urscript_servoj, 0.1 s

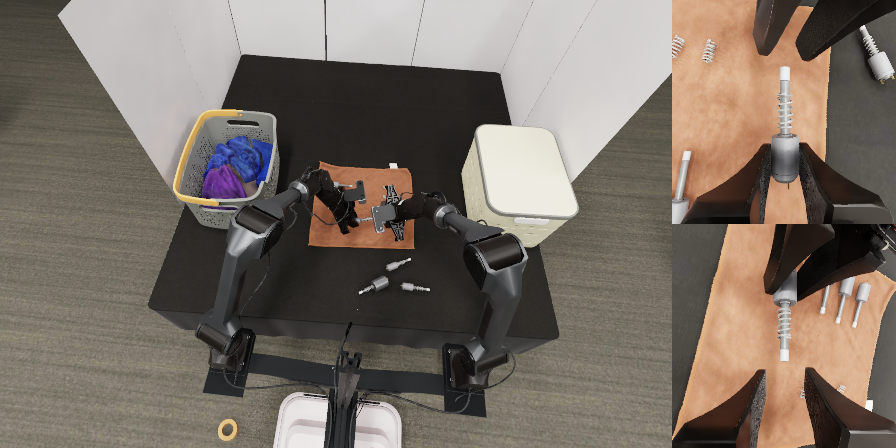R joints 25 112 -71 25 26 -107, 410 -79 101, 37 39 -84, 85 24 48, 29. L joints -23 129 -96 -34 52 76, 402 5 77, 2 -49 -87, -99 -13 5, 21. Camera -198 22 1031, 52 3 -85, 7 -100 0
servoj([0.4425, 1.9591, -1.2360, 0.4448, 0.4578, -1.8645]) # right
rq_move(180) # right
servoj([-0.4097, 2.2449, -1.6742, -0.5964, 0.9116, 1.3209]) # left
rq_move(202) # left

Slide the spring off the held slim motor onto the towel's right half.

servoj([0.4408, 1.9667, -1.2388, 0.4487, 0.4571, -1.8690]) # right
servoj([-0.4094, 2.2387, -1.6690, -0.5961, 0.9073, 1.3200]) # left
rq_move(229) # left
